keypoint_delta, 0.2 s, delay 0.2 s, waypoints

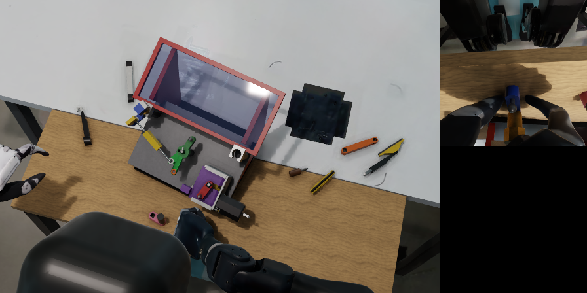R -49 1311 388, 16 87 46, -95 0 33, 24, tips 1 91 168, 1 137 181, -12 97 120, -32 101 120, -51 103 119. L -343 1099 460, 65 68 34, 19 -58 79, 34, tips -13 107 156, -14 163 161, 5 116 106, 20 117 104, 41 119 105. Camera 1315, 0 91 41, 100 0 0

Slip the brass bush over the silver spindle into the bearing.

R497486493506500498494499503t500500500i500500500 L501500500500498504497505496t500501500i500499500m500500500
